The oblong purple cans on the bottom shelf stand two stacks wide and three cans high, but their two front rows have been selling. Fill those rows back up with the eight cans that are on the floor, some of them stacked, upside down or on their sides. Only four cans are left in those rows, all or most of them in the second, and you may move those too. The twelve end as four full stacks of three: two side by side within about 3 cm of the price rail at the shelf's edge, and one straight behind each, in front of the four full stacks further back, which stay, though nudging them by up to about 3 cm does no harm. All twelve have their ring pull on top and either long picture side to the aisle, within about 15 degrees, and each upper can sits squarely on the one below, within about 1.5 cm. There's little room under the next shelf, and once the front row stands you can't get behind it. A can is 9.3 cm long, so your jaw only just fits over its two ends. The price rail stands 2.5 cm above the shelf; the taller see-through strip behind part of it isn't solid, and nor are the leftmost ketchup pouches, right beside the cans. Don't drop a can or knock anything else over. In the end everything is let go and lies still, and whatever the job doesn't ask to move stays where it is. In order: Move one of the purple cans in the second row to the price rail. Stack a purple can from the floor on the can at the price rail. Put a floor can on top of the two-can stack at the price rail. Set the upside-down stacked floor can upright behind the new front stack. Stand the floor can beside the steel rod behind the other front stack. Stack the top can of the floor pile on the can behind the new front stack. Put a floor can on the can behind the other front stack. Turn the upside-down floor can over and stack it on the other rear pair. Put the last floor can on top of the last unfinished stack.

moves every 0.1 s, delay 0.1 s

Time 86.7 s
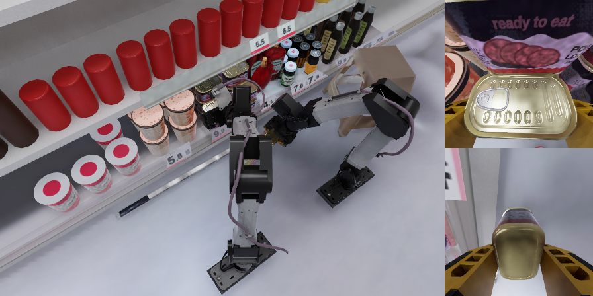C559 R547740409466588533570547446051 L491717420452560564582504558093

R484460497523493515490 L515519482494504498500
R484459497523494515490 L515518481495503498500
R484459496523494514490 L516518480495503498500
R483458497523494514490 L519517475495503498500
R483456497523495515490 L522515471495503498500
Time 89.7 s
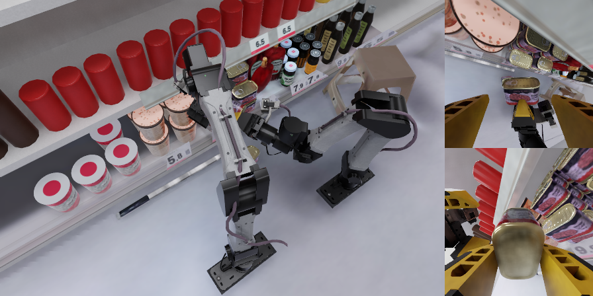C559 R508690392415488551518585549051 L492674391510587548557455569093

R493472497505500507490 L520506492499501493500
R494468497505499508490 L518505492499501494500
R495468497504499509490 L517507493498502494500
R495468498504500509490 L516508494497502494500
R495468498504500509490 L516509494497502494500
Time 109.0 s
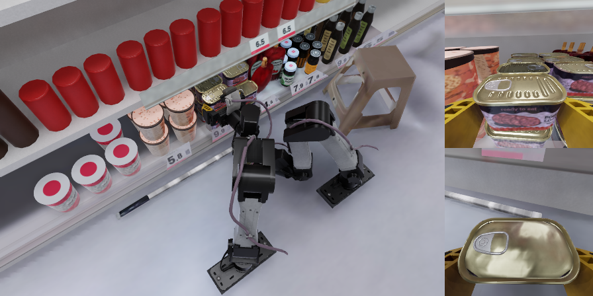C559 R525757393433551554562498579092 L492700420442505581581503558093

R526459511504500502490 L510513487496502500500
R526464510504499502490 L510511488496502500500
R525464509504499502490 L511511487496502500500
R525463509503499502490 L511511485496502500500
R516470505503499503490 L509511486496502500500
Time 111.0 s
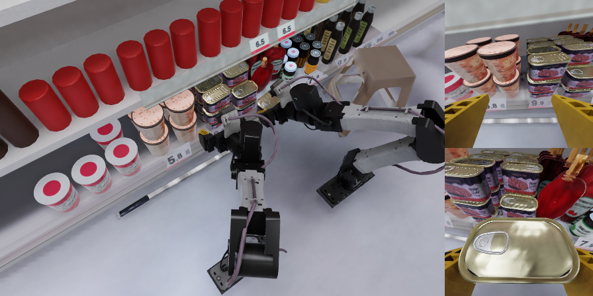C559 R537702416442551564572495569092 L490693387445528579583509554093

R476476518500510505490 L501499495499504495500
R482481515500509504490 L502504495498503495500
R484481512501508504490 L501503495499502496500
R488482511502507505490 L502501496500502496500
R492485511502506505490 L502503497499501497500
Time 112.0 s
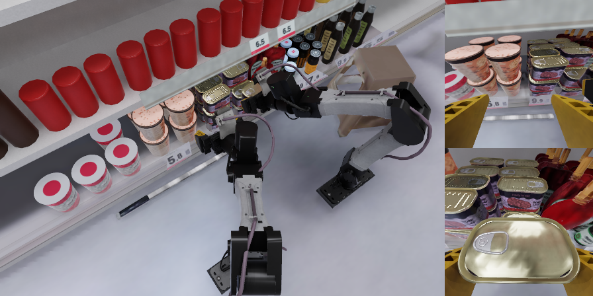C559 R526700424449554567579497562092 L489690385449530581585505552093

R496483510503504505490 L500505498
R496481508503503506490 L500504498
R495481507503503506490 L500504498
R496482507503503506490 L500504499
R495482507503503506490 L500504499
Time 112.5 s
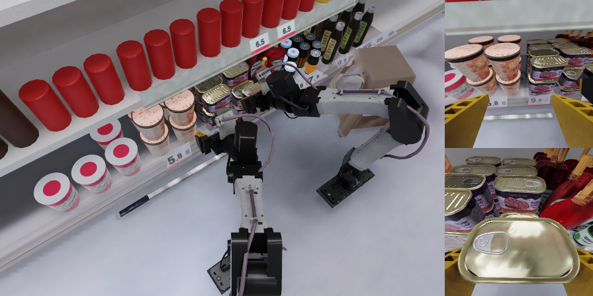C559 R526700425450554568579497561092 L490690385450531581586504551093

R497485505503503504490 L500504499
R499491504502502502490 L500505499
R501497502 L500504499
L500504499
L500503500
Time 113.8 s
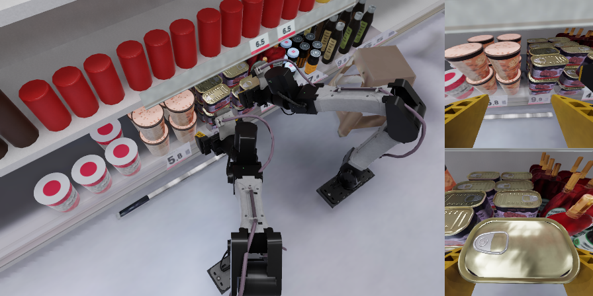C559 R524697429450550571582498558092 L490691385450531581586504551093

R485506515
R486506513
R488506509498497500490
R489506507498497499490
R490504505499497500490
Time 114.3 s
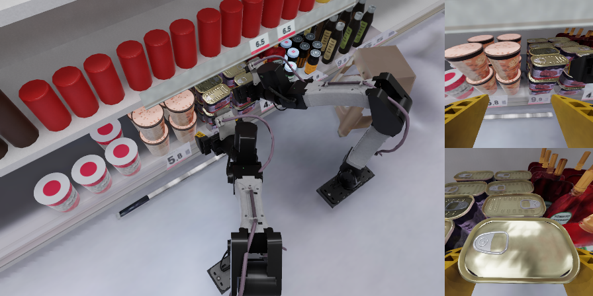C559 R520699436452550572583499556092 L490691385450531581586504551093

R491505504499496500490
R494503501500497500490
R495501500500497500490
R496500498500497499490
R496501498500497499490
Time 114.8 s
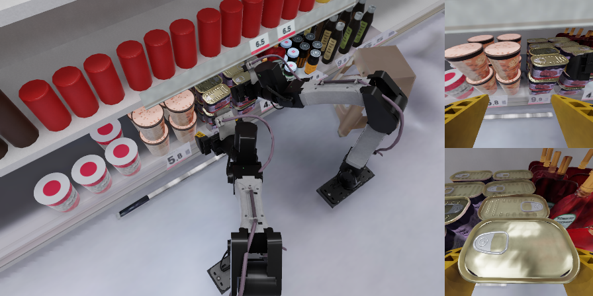C559 R518700438452550572583500556092 L490691385450531581586504551093

R496502498500497499490
R496502498500497499490
R497505497499497499514
R498507496499497499500
R498507497499497499500
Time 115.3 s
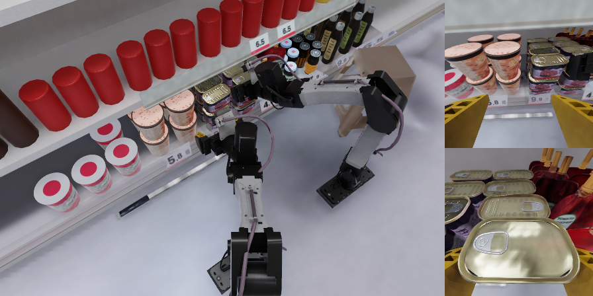C559 R518700438451549572583500556093 L490691385450532581586504551093

R500510496498497497500
R503514494497497496500
R505518492496497496500
R507520490496497495500
R509523488496497495500
R510524487496497495500
R511523486496497495500
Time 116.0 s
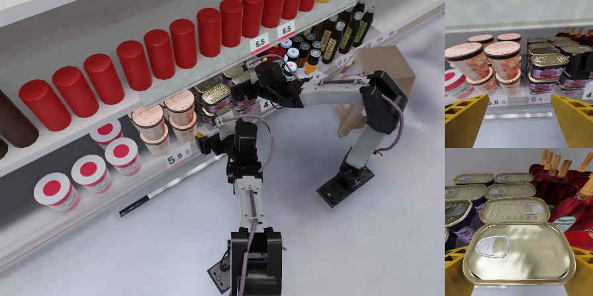C559 R518700438451549572583500556093 L490691385450532581586504551093

R508519482496496496500
R506517478497496496500
R507517479497496496500
R508518480497497496500
R512517478497497496500
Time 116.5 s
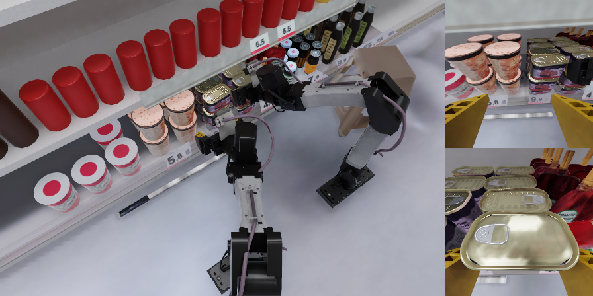C559 R519702436451550571582499557093 L490691385450532581586504551093

R515517475497497496500
R519516470497498496500
R522516468497498496500
R527520465497499496500
R530525465497500495500
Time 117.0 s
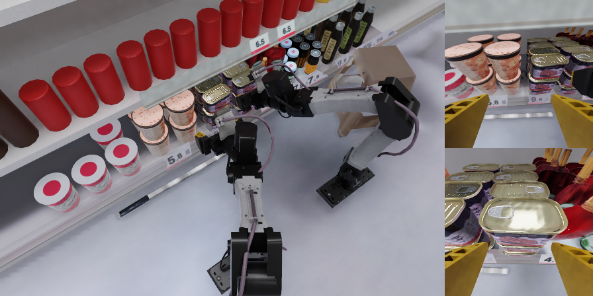C559 R523702428449549570580499559093 L490691385450532581586504551093

R530527468497500495500
R524525476497500495500
R522523480497501496500
R520523480497500496500
R520523480497500496500
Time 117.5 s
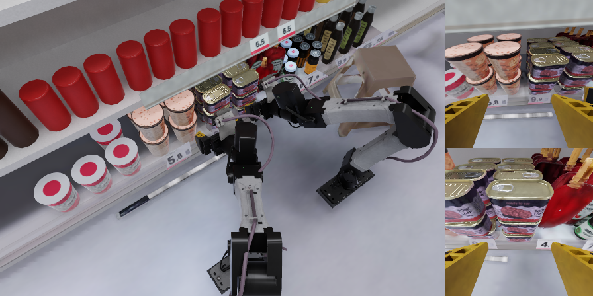C559 R530704420449549571580499559093 L490691385450532581586504551093

R518521483497500496500
R516521484497500496500
R515521486497500495500
R515518487498501496500
R515514489498501498500
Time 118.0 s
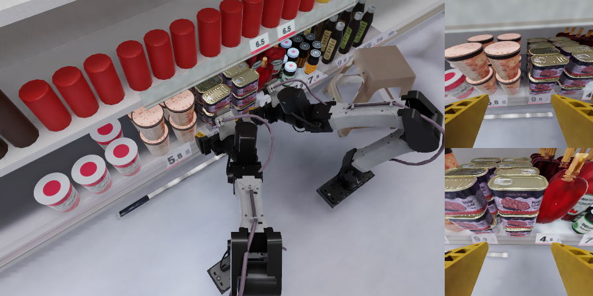C559 R533704417448547571581500559093 L490691385450532581586504551093

R514515490498501497500
R512518491497500496500
R510521491497500495500
R510522491497500495500
R510522491497500495500
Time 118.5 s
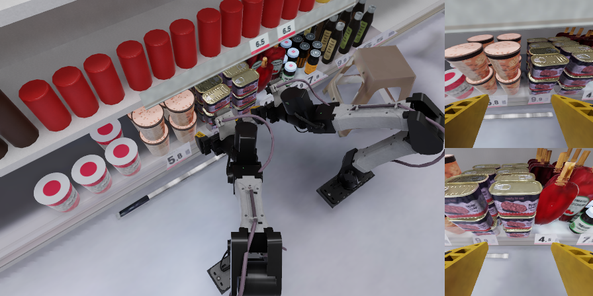C559 R534702416448545572581501558093 L490691385450532581586504551093

R510522492497499495500
R507517494497499496500
R504509496498499497500
R501505497
R500502498
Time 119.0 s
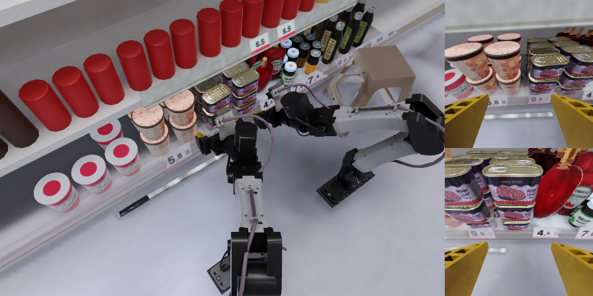C559 R537707415450549571581499558093 L490691385450532581586504551093

R500502498
hold
hold
hold
hold
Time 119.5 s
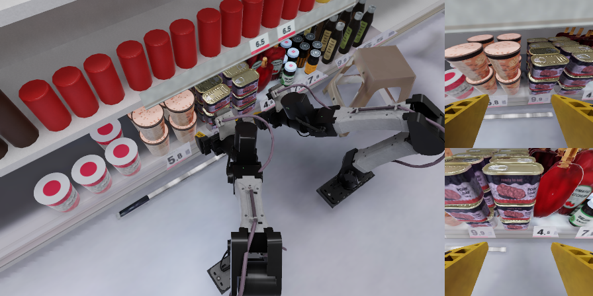C559 R537707414450549571581499558093 L490691385450532581586504551093

hold
hold
hold
hold
hold
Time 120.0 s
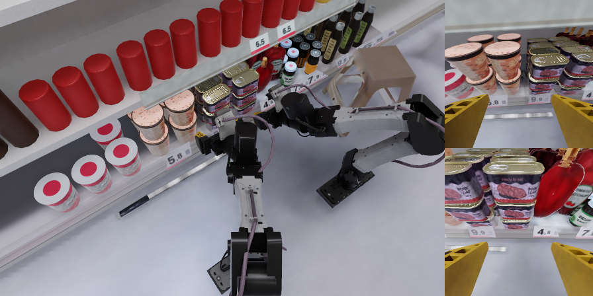C559 R537707414450550571581499559093 L490691385450532581586504551093

hold
hold
hold
hold
hold
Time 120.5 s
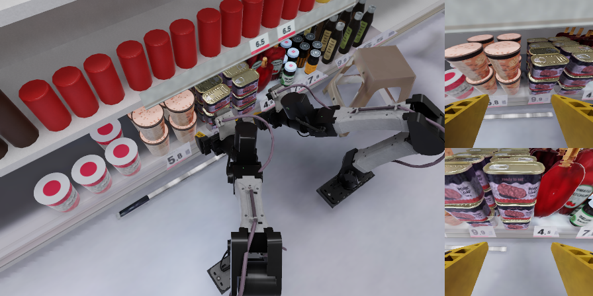C559 R537707414450550571581499559093 L490691385450532581586504551093

done
